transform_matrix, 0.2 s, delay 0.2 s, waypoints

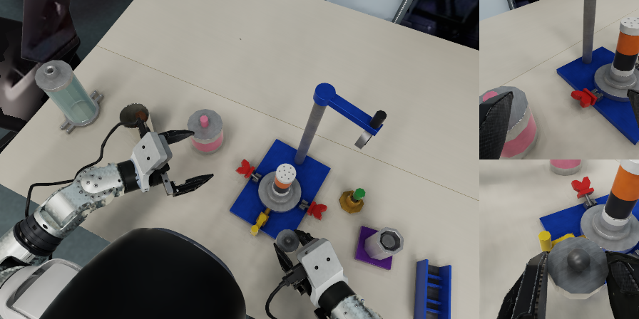R 228 -50 104, 40 81 -43, 90 -44 1, 38. L 273 159 131, 81 -53 -24, -56 -83 -6, 83. Camera 92 -37 697, 34 21 -92, 52 -85 0
right matrix: 0.185 0.897 0.401 0.228 0.389 -0.441 0.809 -0.050 0.903 0.006 -0.431 0.104; gripper: 0.038
left matrix: 0.167 -0.560 0.812 0.273 -0.183 -0.827 -0.532 0.159 0.969 -0.060 -0.241 0.131; gripper: 0.083

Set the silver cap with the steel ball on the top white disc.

right matrix: 0.184 0.897 0.403 0.242 0.389 -0.443 0.808 -0.043 0.903 0.008 -0.430 0.130; gripper: 0.031
left matrix: 0.121 -0.380 0.917 0.263 -0.151 -0.920 -0.361 0.215 0.981 -0.095 -0.169 0.127
